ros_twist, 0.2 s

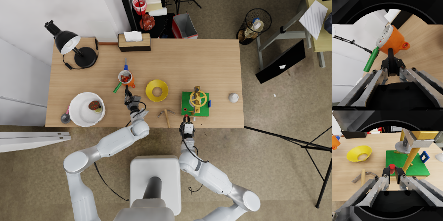R 566 -237 133, 84 -5 -54, -6 -100 0, 16. L 741 141 93, 86 38 -34, 4 -71 -70, 16. Camera 474 -110 1127, 13 0 -99, -2 -100 0

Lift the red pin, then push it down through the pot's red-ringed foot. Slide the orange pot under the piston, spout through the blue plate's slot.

right_twist: {linear: {x: 0.000, y: 0.000, z: 0.000}, angular: {x: 0.00, y: 0.00, z: 0.00}}
right_gripper: {position: 0.000}
left_twist: {linear: {x: -0.001, y: 0.001, z: 0.001}, angular: {x: 0.00, y: 0.00, z: 0.00}}
left_gripper: {position: 0.000}
